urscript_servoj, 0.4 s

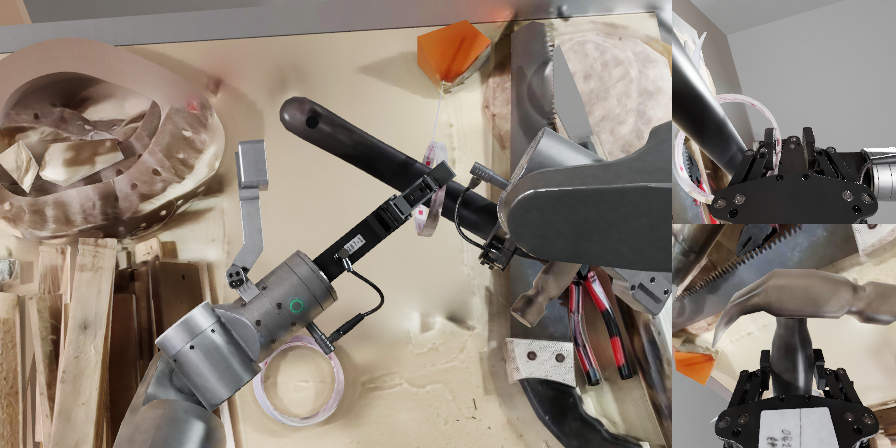R joints 75 40 -107 -103 -75 -56 43, 383 -161 147, 22 -6 -97, -73 66 -20, 37. L joints -4 6 26 -70 -69 30 -35, 422 -94 208, 47 -88 6, -24 -6 97, 25. Camera 122 57 983, 33 -7 -94, -20 -98 0
servoj([1.3018, 0.6979, -1.8661, -1.8005, -1.3080, -0.9790, 0.7448]) # right
rq_move(118) # right
servoj([-0.0753, 0.1021, 0.4563, -1.2180, -1.2023, 0.5188, -0.6190]) # left
rq_move(163) # left

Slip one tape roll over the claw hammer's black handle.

rq_move(255) # right
servoj([-0.0959, 0.2588, 0.4659, -1.2576, -1.1423, 0.5569, -0.7429]) # left
rq_move(162) # left
